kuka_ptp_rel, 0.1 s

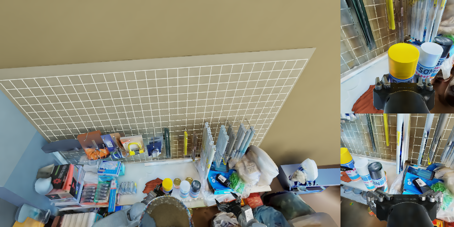R joints -110 77 72 137 17 -32 -39, 306 -323 198, 79 23 -56, 29 -96 1, 104. L joints 34 -40 37 -123 -52 27 -29, 413 -4 131, 64 -52 -57, -67 -74 -7, 66. Camera -55 -17 1283, 70 -3 -71, -8 -100 -3

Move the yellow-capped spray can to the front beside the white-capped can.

L: PTP_REL {A1 -0.29, A2 -0.64, A3 0.72, A4 0.65, A5 1.00, A6 -0.19, A7 1.00}
L: GRIP(25.3)
